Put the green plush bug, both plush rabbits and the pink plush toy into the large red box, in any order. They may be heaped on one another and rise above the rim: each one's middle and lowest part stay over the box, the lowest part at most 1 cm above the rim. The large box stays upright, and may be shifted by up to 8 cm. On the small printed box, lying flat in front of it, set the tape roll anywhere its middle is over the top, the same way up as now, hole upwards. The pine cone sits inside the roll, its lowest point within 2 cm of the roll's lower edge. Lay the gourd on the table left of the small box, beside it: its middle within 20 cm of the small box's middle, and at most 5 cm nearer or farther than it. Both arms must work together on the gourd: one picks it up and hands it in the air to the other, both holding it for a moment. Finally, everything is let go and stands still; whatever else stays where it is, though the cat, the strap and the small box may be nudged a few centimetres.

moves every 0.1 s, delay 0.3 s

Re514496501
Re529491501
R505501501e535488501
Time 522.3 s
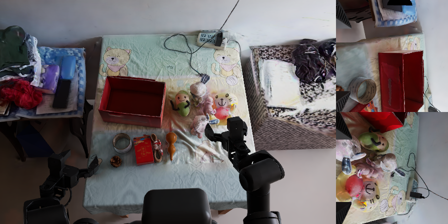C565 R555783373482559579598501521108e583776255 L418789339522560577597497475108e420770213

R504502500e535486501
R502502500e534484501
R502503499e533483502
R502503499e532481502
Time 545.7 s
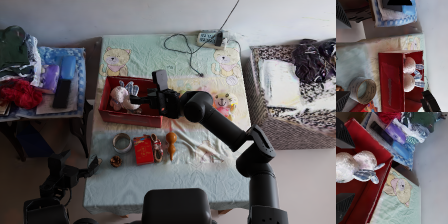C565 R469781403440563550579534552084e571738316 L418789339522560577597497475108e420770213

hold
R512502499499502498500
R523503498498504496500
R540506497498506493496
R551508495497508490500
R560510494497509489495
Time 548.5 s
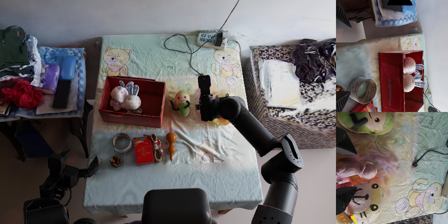C565 R548805401513588546598483504062e590739311 L418789339522560577597497475108e420770213

R499520509
R499515506
R500508503500500499495
R500503501500500499495
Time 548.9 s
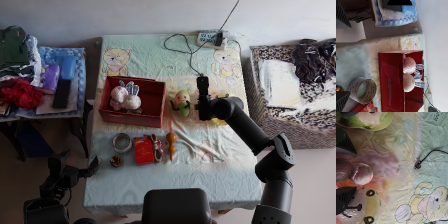C565 R548814405513588546598483504062e586740312 L418789339522560577597497475108e420770213

R499500500500500500490
R500500500500500500490
R500500500500500500490
R499500500500500500490
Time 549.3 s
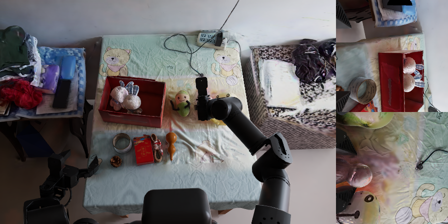C565 R548816405514588546598482504057e585740312 L418789339522560577597497475108e420770213

R499500500500500500490
R500500500500500500490
R500500500500500500490
R500500500500500500490
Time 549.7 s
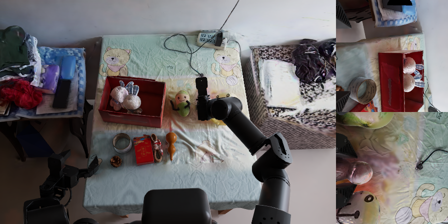C565 R548815405514588546598482504044e585740312 L418789339522560577597497475108e420770213

R500500500500500500490
R500500500500500500490
R500500500500500500490
R500500500500500500495
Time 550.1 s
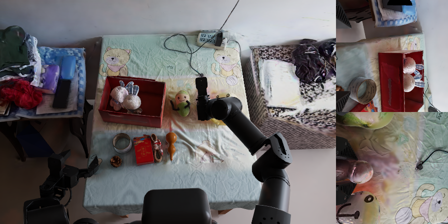C565 R548815405514588546598482504038e585740312 L418789339522560577597497475108e420770213

R500500500500500500495
R498490501501497501495
R497480502501495501505
R495462504502491501500
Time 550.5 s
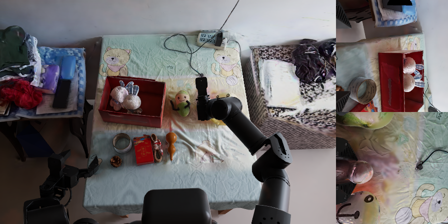C565 R548815405514588546598482504037e585739313 L418789339522560577597497475108e420770213

R492450505503488501500
R485444507505486502500
R479444507505484503500
R468454507505483503500
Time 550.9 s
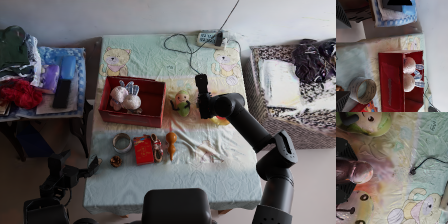C565 R545803406507587549597483515037e588735313 L418789339522560577597497475108e420770213

R462461508505483502500
R449476505504483501500
R441483506505483502500
R437490504504482502500
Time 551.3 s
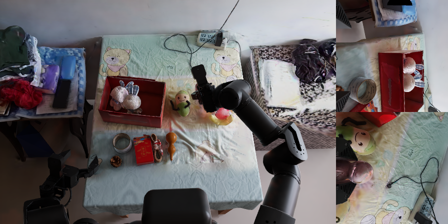C565 R530784409490583555591485539037e588727317 L418789339522560577597497475108e420770213

R439492504504483502500
R437492505504483502500e468494509
R438493504504483501500e466494508
R441498503504485502500
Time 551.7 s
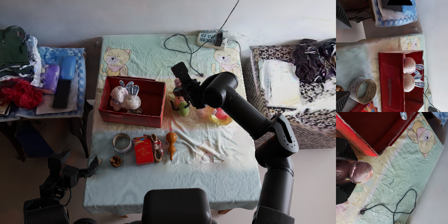C565 R505779412473579555579485560037e579723321 L418789339522560577597497475108e420770213

R445502503504486502500
R459516502502489500500
R468524502502491500500
R481538501501495500500
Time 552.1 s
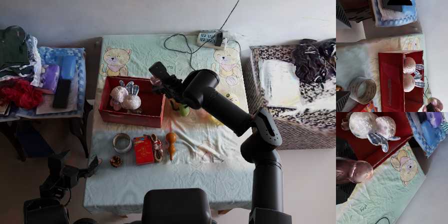C565 R484779413460576552566484573037e569722323 L418789339522560577597497475108e420770213

R489547499500497500500
R496551497
R499548497
R500537497
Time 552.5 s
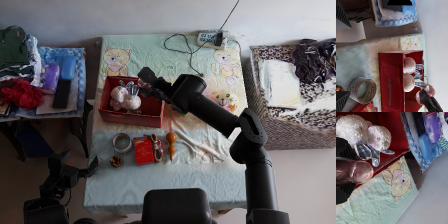C565 R475790415455574551559482578037e561725323 L418789339522560577597497475108e420770213

R500527496
R500513498
R499506498
R499502499
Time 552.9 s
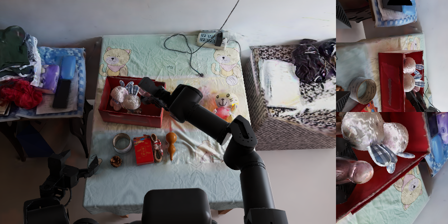C565 R475805415455574550559482579037e557730321 L418789339522560577597497475108e420770213

R499501498
R499501498
hold
R501502499
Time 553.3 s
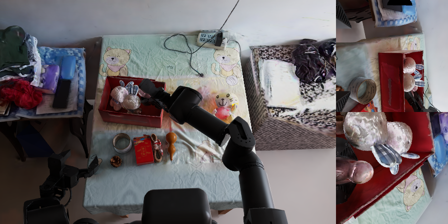C565 R474806414455574550559482579037e557731320 L418789339522560577597497475108e420770213

R501502499
R501502499
hold
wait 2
R500500501500500500517
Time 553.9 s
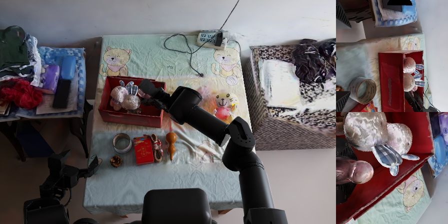C565 R474806414455574550559483579037e557731320 L418789339522560577597497475108e420770213

R500500501500500500517
R500489499500500500514
R499478498500499500505
R506461498
R512451496
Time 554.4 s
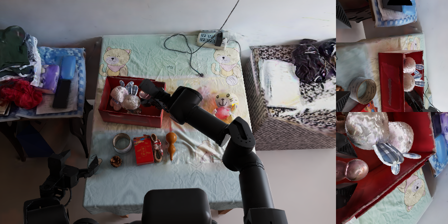C565 R475806413456575549559483579052e559730321 L418789339522560577597497475108e420770213

R519451493
R521456491
R519470493
R512478496
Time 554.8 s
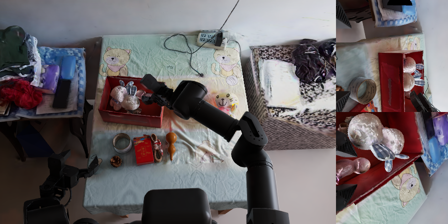C565 R481788410456575549559483579053e568725322 L418789339522560577597497475108e420770213

R505490497
R501495500
hold
hold
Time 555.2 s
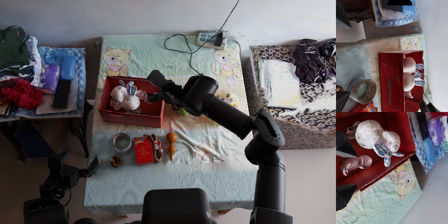C565 R485781408455574550559482579053e575723322 L418789339522560577597497475108e420770213

R507500499499504501500
R514501497497508502500
R525504495495513504511
R532505494494516506511
R539507492492519507517
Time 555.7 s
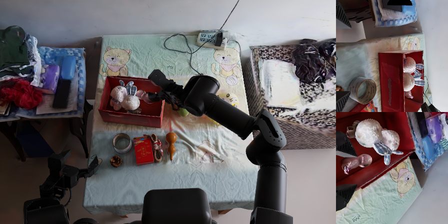C565 R489781408458575551565485574054e578725321 L418789339522560577597497475108e420770213

R542508491491522507511
R542510492492522507515
R541512492492522508510
R536518495492522508513
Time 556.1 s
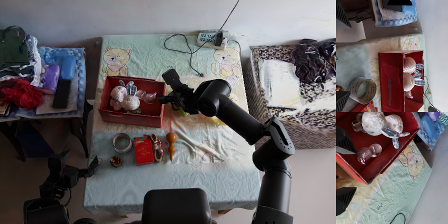C565 R505783405467577555585499553071e585732316 L418789339522560577597497475108e420770213

R531523498492521507509
R520529501493517506508
R513532504494514505505
R503527503496509503500e488516495
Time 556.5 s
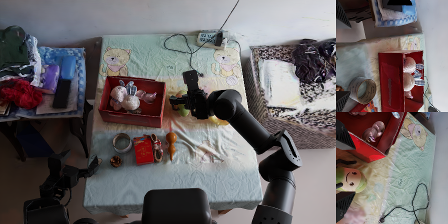C565 R518789403475579555595511528083e590739311 L418789339522560577597497475108e420770213

R498520503497505502500e487512497
R496510501498502501500
R498504500
hold
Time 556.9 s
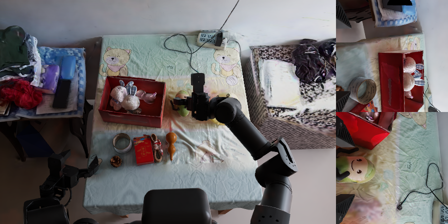C565 R521799405479581554598517513088e588744308 L418789339522560577597497475108e420770213

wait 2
R498507504
R497514509
R494519513
R493522515
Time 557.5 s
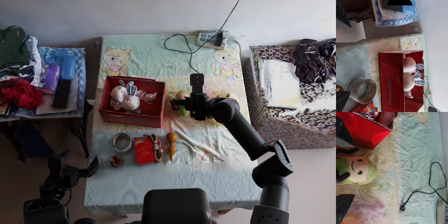C565 R521801406479582554598517512088e585745309 L418789339522560577597497475108e420770213

R493523515
R493522515
R494516512
R496512509
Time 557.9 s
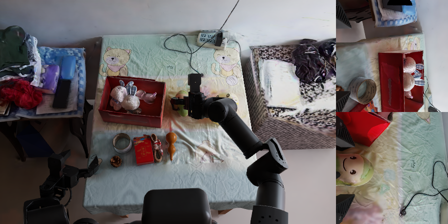C565 R519810411479582553598517513088e580745311 L418789339522560577597497475108e420770213

R498506505500501501495
R499501502500501501495
R499499501501500500495
R499499501501500500490
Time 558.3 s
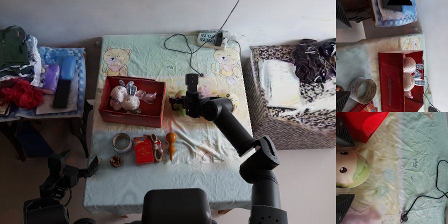C565 R517815415479582553598517512087e575744313 L418789339522560577597497475108e420770213

R500500500500500500490
R500501500500500500490
R500501500500500500490
R500500500500500500490
